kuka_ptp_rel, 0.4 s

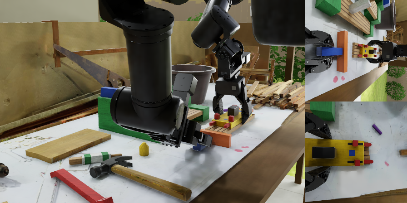R joints -78 -12 123 -104 69 -71 45, 197 -127 9, 0 -26 -97, -100 0 0, 70. L joints -35 66 -106 -88 25 -37 -14, 181 130 17, 6 -88 -47, -100 -6 -1, 24. Camera -233 945 351, 56 -79 -23, -81 -58 0

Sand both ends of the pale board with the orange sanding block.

R: PTP_REL {A1 -0.01, A2 0.05, A3 0.03, A4 0.02, A5 0.18, A6 -0.10, A7 -0.15}
R: GRIP(54.7)
L: PTP_REL {A1 -0.22, A2 -0.80, A3 0.12, A4 -1.67, A5 -0.23, A6 2.33, A7 0.88}
L: GRIP(8.2)
